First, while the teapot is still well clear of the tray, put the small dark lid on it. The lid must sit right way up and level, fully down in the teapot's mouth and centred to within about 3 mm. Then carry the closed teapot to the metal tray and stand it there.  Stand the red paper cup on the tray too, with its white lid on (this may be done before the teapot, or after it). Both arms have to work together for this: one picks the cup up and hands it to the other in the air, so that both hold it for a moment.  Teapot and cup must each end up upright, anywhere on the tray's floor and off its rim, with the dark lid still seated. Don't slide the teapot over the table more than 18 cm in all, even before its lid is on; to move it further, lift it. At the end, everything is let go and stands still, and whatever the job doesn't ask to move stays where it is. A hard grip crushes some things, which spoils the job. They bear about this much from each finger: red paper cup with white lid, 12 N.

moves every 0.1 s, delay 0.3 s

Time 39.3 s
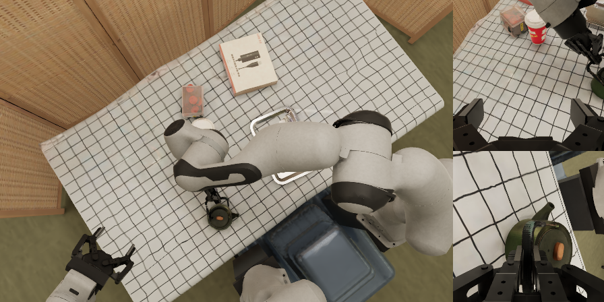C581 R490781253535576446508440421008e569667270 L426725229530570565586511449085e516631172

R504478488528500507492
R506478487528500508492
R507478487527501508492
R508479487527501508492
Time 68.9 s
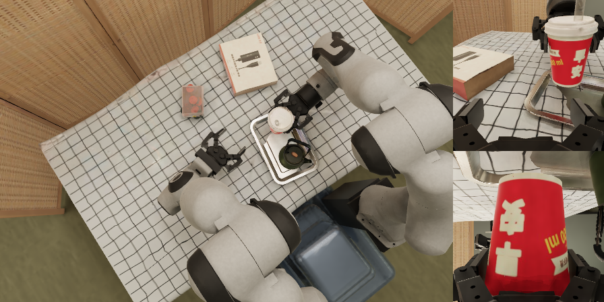C581 R542772316426529439562497422070e587656287 L507776306567525570573500431085e506652230

R498513504502503502500 L503494495
R497514505502503502500 L501494497
R497516506502503502500 L500494499
R496517507502504502500 L500495500
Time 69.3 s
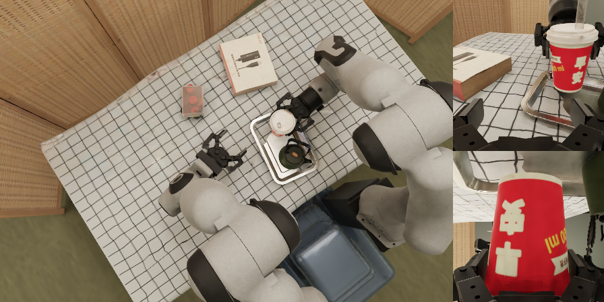C581 R542774315425528440562497422070e588657288 L508776305567524570572499431085e506651229

R496515508502504503500 L499498501
R495513509502504503500 L499500500
R495511510502503503500 L499502500
R494509510502503503500 L500503500
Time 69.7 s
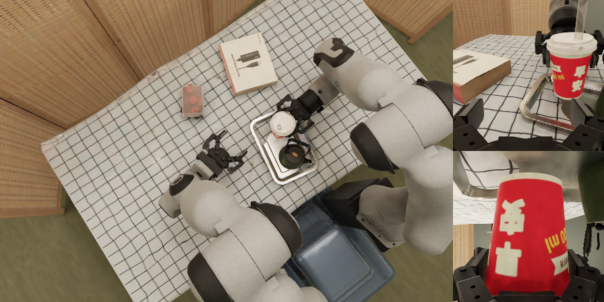C581 R543777314426528440562496422070e587658289 L508774304567524571573500431085e506650228

R493507511502503503500 L500503501
R493506511502503503500 L500503501
R493506511502503503500 L500503501
R493506511502503503500 L500503501
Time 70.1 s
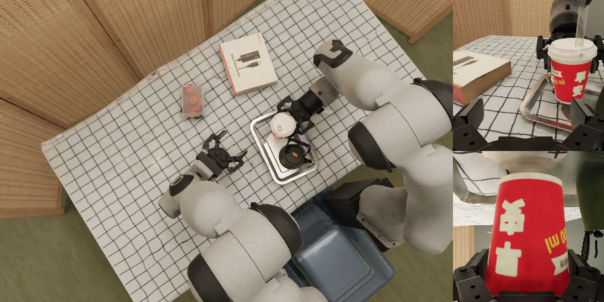C581 R543778314425528440562497422070e586659289 L508773304567524571573500431085e506650228

R495506509502502502500 L500503501
R497505506 L500502501
R498503503 L500502501
L501502501
